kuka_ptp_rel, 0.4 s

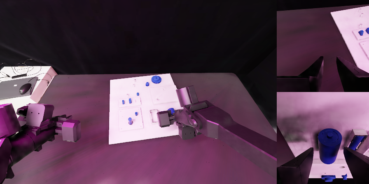R joints 15 106 67 -23 3 -175, 428 -150 40, 48 7 -88, -15 99 0, 45. L joints 10 73 51 -19 14 12, 369 273 161, 76 -11 -64, -15 -99 0, 20. Camera 185 7 548, 60 1 -80, -1 -100 -3

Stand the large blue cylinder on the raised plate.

R: PTP_REL {A1 -0.20, A2 2.02, A3 -0.16, A4 2.24, A5 -0.12, A6 -0.10}
R: GRIP(44.2)
L: GRIP(21.1)
